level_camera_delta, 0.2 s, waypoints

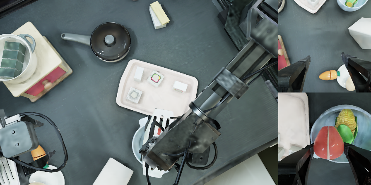R 38 655 1, 2 99 15, -20 15 -97, 51. L -207 544 -8, 49 84 22, 40 0 -91, 59. Camera 723, 0 98 17, 100 0 0

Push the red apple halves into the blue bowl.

R500501501501501499460 L499501500500500500500
